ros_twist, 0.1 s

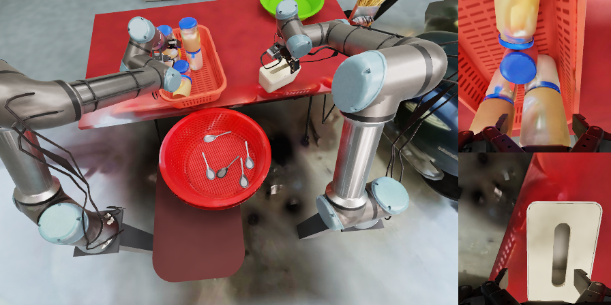R 656 -324 124, 12 -23 -97, 89 45 0, 88. L 738 217 205, 64 -5 -76, 5 100 -2, 88. Camera -154 3 928, 44 -2 -90, -8 -100 -1

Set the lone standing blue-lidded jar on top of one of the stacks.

right_twist: {linear: {x: 0.000, y: 0.000, z: 0.000}, angular: {x: 0.00, y: 0.00, z: 0.00}}
right_gripper: {position: 0.088}
left_twist: {linear: {x: -0.028, y: -0.075, z: -0.124}, angular: {x: 0.10, y: -0.12, z: 0.69}}
left_gripper: {position: 0.088}
